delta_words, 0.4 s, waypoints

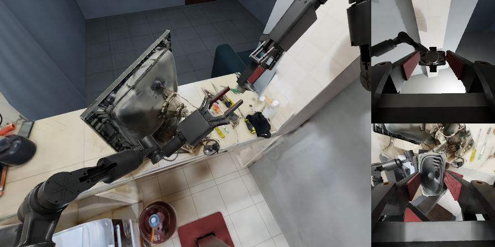R 194 360 373, -48 82 -30, 70 57 43, 49. L 163 407 354, 75 -50 45, -52 0 86, 60. Camera 864, 0 86 51, 100 0 0

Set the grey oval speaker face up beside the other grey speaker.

R right 0 close 4 L left 106 down 30 near 65 tipaway 0 open 1
